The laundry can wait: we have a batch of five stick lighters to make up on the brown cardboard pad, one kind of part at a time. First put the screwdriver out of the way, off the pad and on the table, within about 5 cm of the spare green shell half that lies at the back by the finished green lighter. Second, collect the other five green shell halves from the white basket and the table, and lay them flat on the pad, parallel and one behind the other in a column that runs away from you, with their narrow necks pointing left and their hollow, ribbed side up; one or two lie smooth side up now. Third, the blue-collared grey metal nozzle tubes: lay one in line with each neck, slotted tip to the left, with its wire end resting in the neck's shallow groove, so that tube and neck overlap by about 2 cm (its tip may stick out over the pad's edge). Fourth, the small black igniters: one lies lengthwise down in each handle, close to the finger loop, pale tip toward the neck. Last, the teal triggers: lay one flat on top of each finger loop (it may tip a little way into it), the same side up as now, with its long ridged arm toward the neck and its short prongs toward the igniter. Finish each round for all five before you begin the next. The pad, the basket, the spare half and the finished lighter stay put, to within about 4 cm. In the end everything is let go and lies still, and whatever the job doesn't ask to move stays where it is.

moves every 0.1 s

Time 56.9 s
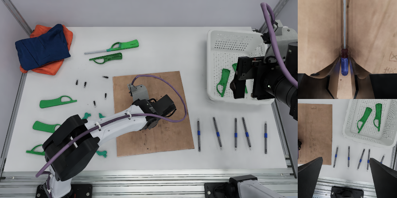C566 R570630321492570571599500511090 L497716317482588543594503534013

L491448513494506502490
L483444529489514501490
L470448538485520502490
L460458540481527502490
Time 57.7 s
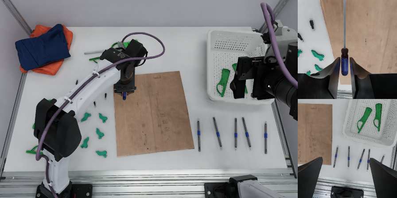C566 R570630321492570571599500511090 L477694342494597524600507496013

L467484534487545493490
L466494536492545490490
L467503536495546488490
L468512537499547487490
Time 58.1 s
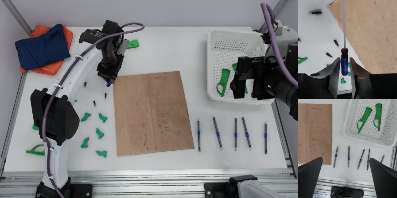C566 R570630321492570571599500511090 L465693354506598517594500465013

L472514541503547485490
L474515545509547484490
L476513549513547482490
L480512549517544483490
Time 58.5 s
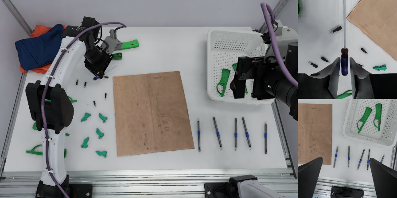C566 R570630321492570571599500511090 L449702366525596511569490429013

L484511551519541483490
L493516542517533485490
L501518537515527487490
L509517527512518489490
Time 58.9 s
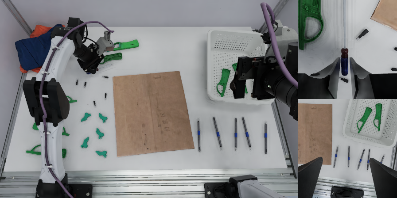C566 R570630321492570571599500511090 L441711376536593512546493412013

L514511522509512491490
L515501517508507492490
L513496513506504493490
L512493510505503493490
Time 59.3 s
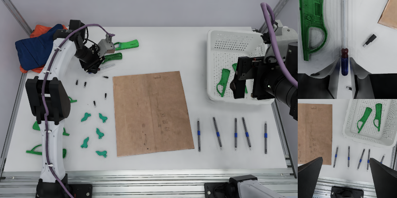C566 R570630321492570571599500511090 L442715379538591513541496409013

L511493508504502493490
L511493507503502493490
L511493506503502494490
L509493505502502495490
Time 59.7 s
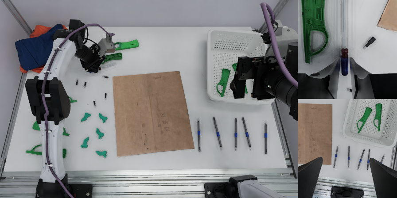C566 R570630321492570571599500511090 L443714380541590514539496408013

L507494505502501496490
L505495504502501497490
L502498500
L500500499
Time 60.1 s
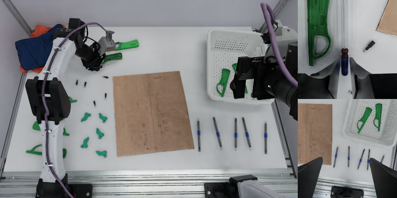C566 R570630321492570571599500511090 L445713381545588516538497408013

L499500499
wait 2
L499505501
L500510503
L500512503
L500514502
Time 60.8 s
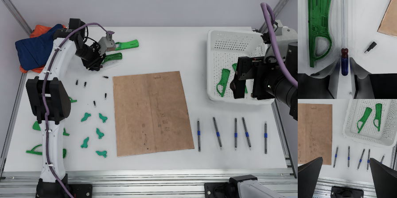C566 R570630321492570571599500511090 L445713382545588516538497408013

L500512501
L499511500
L499510498
L499510497
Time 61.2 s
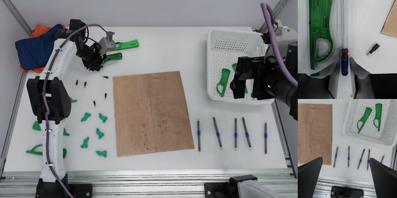C566 R570630321492570571599500511090 L445715383545588517538498408013

L499508497
L499507498
L499507498498499501514
L499507497498499501511
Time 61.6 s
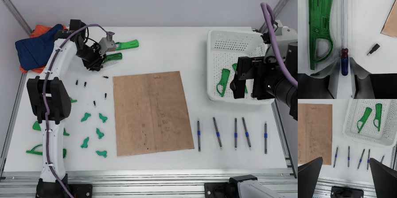C566 R570630321492570571599500511090 L445715383545588517538498408018

L499507497498499501509
L499506497
L499505498
L499503499
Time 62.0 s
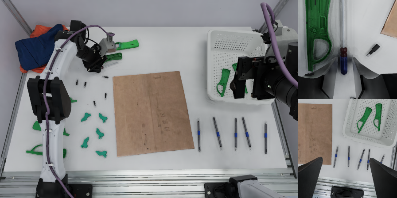C566 R570630321492570571599500511090 L445717382545588516538497408023

L499499499
L499496500
L499491500
L499486500
L499479500
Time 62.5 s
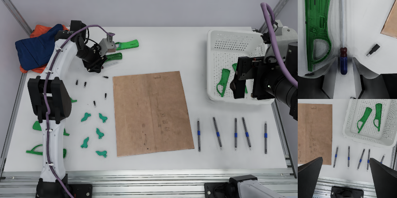C566 R570630321492570571599500511090 L445717382545588515538497408023

L499474500
L499470499501500501500
L499470497
L499474495
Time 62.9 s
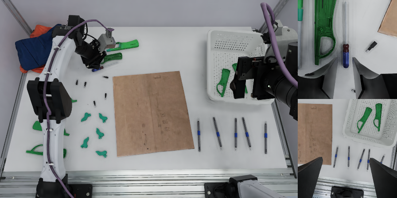C566 R570630321492570571599500511090 L445710383545588517538498408023

L499475495
L496480489500501502500
L494485482499502503500
L491486474499504504500
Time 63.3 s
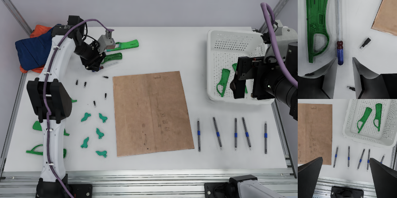C566 R570630321492570571599500511090 L444711378544589510538492408023

L489471478506505505500
L486458480512507505505
L483455480515508506505
L481460476515510507511
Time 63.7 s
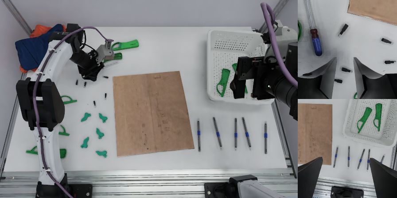C566 R570630321492570571599500511090 L443710368542590506533490406027

L478469471514511508508
L475477463512513509512
L472480459511514510507
L469480454511515510512
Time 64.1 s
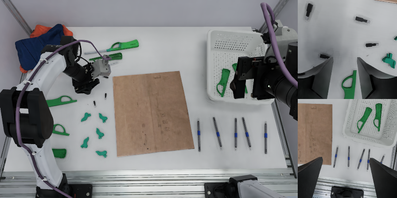C566 R570630321492570571599500511090 L437708350537593504521495402042

L467480451511516511508
L465482443510517512511
L463484438509518512506
L462487432508518513500
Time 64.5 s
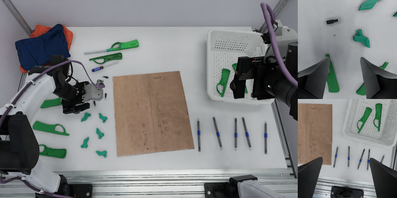C566 R570630321492570571599500511090 L429706329530595502507500400053

L461489430506518513500
L461491428504517513500
L461493426502516513500
L462497426499513512500
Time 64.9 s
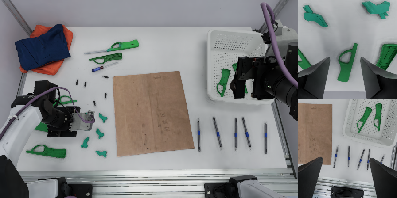C566 R570630321492570571599500511090 L420705307521598503494504400053

L465500425496511511500
L469504437495507509500
L474509445494505508500
L482510465494504506500
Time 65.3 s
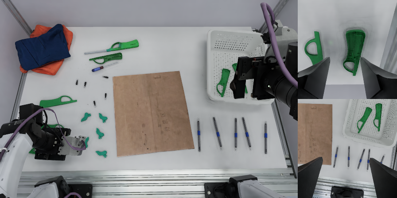C566 R570630321492570571599500511090 L412707289514599501490502400053

L488511480495504504500
L493505491497504503500
L495503495498503502500
L495500495498502502500
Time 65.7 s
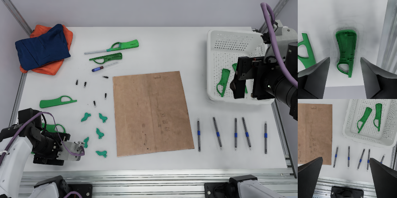C566 R570630321492570571599500511090 L411710287514599499488500401053

L496500495498501502500
L496499494498501502500
L496499494498501502500
L497499494498500502500
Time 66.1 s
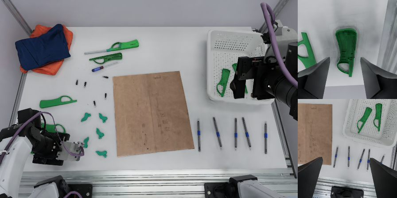C566 R570630321492570571599500511090 L410710287513599499487500401053

L498499494
L499499495
L500499496
L501499497
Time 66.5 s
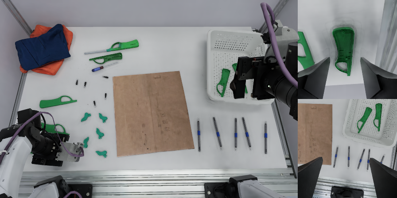C566 R570630321492570571599500511090 L409710286512599497487498401053

hold
hold
hold
hold
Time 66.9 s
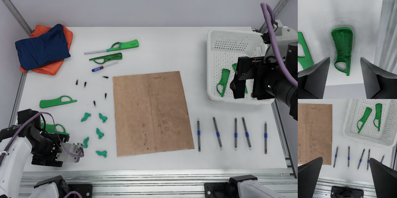C566 R570630321492570571599500511090 L409709285512599497487498401053

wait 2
L497507502500501500500
L493514504
L493518504
L493520507
L496515509502503501500
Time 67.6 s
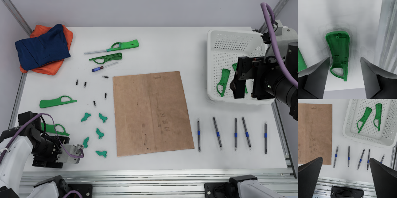C566 R570630321492570571599500511090 L409714284513599494488496401053

L496511510503503501500
L496508509503502501500
L497507508502502501500
L497506506
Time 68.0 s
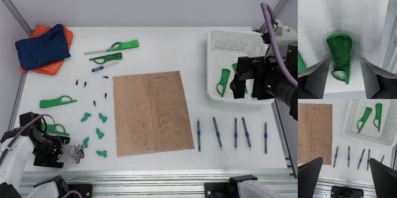C566 R570630321492570571599500511090 L408716285512599495487497401053

L498504506
L498503505
L498503504
L498503504
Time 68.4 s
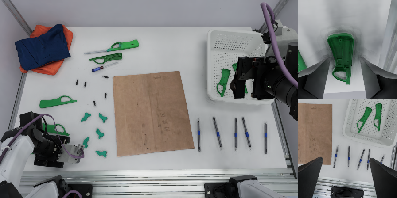C566 R570630321492570571599500511090 L408716286512599496486497401053

L499502503
L499501503
hold
hold
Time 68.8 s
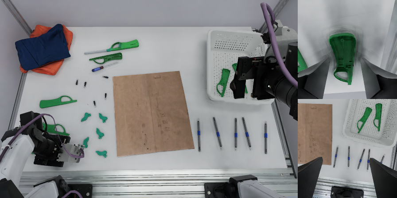C566 R570630321492570571599500511090 L408717286511599496486498401053

hold
hold
hold
L500500500500500500470
L500500500500500500470
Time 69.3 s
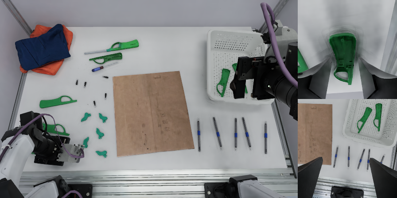C566 R570630321492570571599500511090 L408717286511599496485498401039

L500500500500500500478
L500500500500500500492
L500500500500500500492
L500500500500500500492
L500493499
L500486499
L510471501500503500490
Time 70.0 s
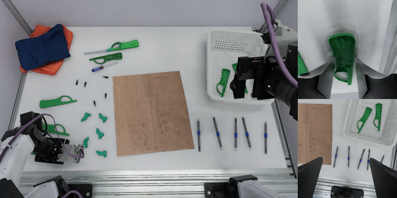C566 R570630321492570571599500511090 L408716285512599495485497401032

L519456505501507501490
L534451510502512501490
L545456507500513501490
L552466501497512501490
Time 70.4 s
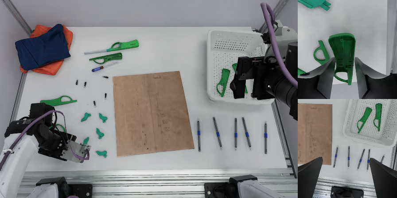C566 R570630321492570571599500511090 L419704291509599497467500406032

L553472500497510502490
L556473503498507502490
L560475507499504502490
L567477510
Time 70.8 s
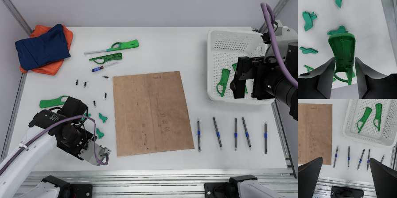C566 R570630321492570571599500511090 L438698294507600493450497413032

L573479513500495501490
L577483515501489501490
L580487517502484500490
L581494517503479499490
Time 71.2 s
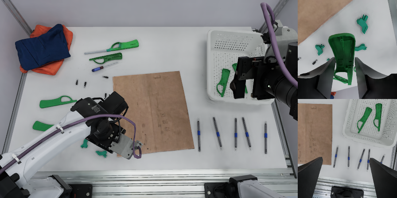C566 R570630321492570571599500511090 L462695299503600491451494413032

L583498518503475498490
L585504519504472496490
L586508520504470496490
L585512519503469495490
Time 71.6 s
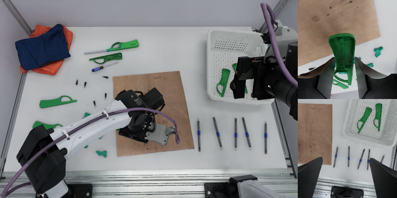C566 R570630321492570571599500511090 L486699305503600493469494405032

L584514518503468495490
L576515516503470495490
L568514513502472495490
L555515509502477495490
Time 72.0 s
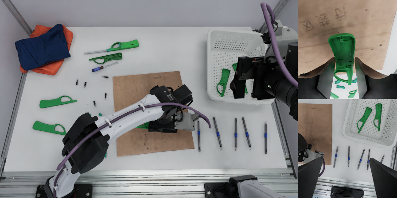C566 R570630321492570571599500511090 L509707311506600496493497400032

L545515508501480496490
L529514504501486497490
L522512504501491497490
L513504501501494497490
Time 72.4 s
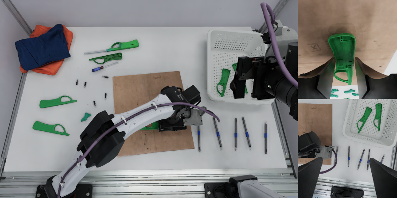C566 R570630321492570571599500511090 L515714313506600496505496400032

L513498502502496496490
L514494503503497495490
L514493503503498495490
L513493502503498496490
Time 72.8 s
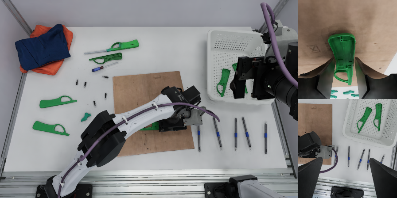C566 R570630321492570571599500511090 L515714313506600496506496400032

L513493502503498496490
L512493502503498496490
L509495502502499497490
L504498501
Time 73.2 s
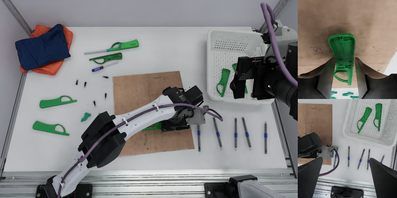C566 R570630321492570571599500511090 L518713313509600498508498400032

L501499502
L500500501
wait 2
L501504501499501500490
L503508502498501500490
L503510502
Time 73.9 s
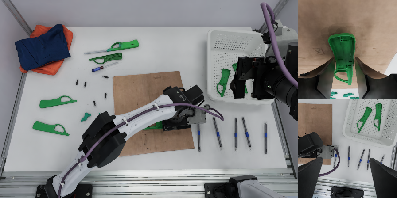C566 R570630321492570571599500511090 L519713314510600499508498400032

L501512501
L499511499
L499508499
L499506499
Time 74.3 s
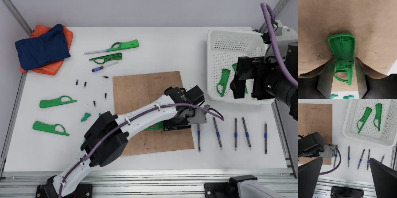C566 R570630321492570571599500511090 L520715314509600499508498400032

L498506499
L497506498
L497506498
L497506498497501501514
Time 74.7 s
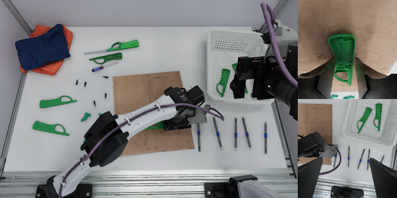C566 R570630321492570571599500511090 L520715314510600499508498400032

L496506498497501501512
L497505498498501501510
L497503498
L498502498
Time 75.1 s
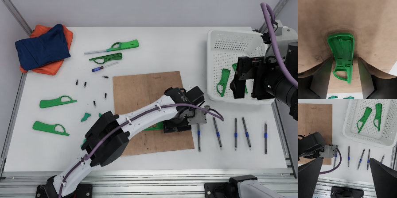C566 R570630321492570571599500511090 L520716314510600498507497400043

L497502499
L498499499
L498495499
L499490500
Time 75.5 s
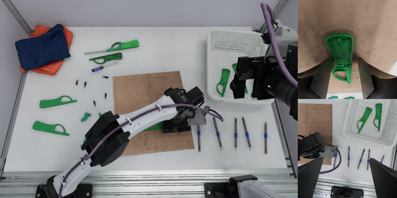C566 R570630321492570571599500511090 L520717313509600497507496400043

L499485500
L499478500
L501472501
L502467501
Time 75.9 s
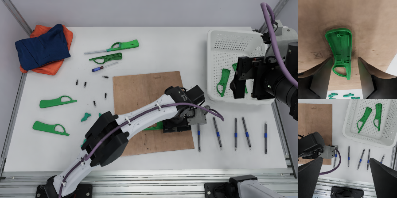C566 R570630321492570571599500511090 L520713313509600497507496400043

L501467501
L496469499
L492470499500501500500
L481474499500504500500
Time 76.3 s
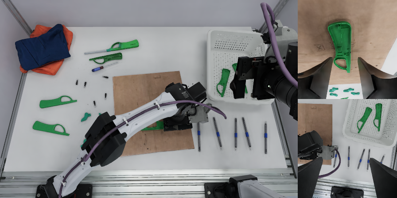C566 R570630321492570571599500511090 L519709313508600496506495400043

L472474500501506500500
L459474501502509499500
L454471504504511496500
L451472506505514494500
